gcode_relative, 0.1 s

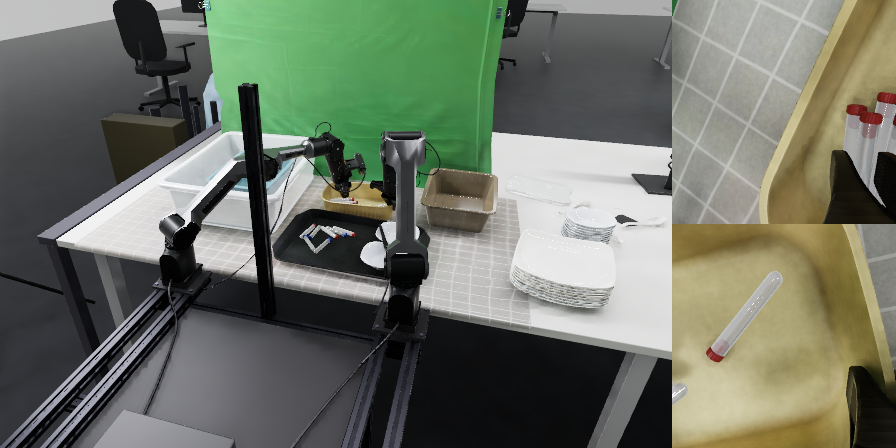R 446 -191 57, 33 -1 -94, -18 -98 -6, 8. L 512 -13 48, 39 -9 -92, -84 -45 -31, 19. Camera -906 -398 774, 83 24 -50, 28 -96 0

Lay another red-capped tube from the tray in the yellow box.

T1 G91 G1 X0.0 Y0.0 Z0.0 A0.0 B0.0 C0.0 S1.9
T2 G91 G1 X-5.7 Y0.3 Z9.7 A1.4 B-0.3 C-3.0 S25.4
